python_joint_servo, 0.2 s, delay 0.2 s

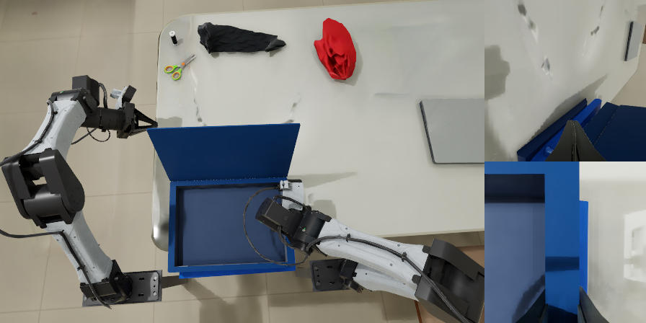R joints 57 73 32 -33 23 55, 180 -151 98, 46 1 -89, -2 -100 -2, 17. L joints 6 126 100 -62 56 2, 438 215 169, 10 -82 -57, 1 -57 82, 0. Camera 26 -32 952, 34 -1 -94, -6 -100 -2
right.servo_j([0.990, 1.276, 0.564, -0.577, 0.396, 0.964])
right.gripper.move(0.017)
left.servo_j([0.098, 2.201, 1.737, -1.081, 0.970, 0.029])
left.gripper.move(0.000)

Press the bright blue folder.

right.servo_j([0.991, 1.319, 0.500, -0.494, 0.393, 0.957])
right.gripper.move(0.000)
